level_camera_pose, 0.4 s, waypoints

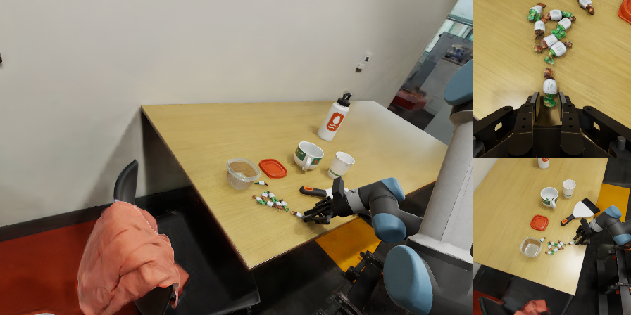R 456 635 682, -53 82 21, 38 1 92, 25. Camera 661, 17 56 81, 96 -29 0
R614659421447582521538501592025

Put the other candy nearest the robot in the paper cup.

R614659421447582522538500592000
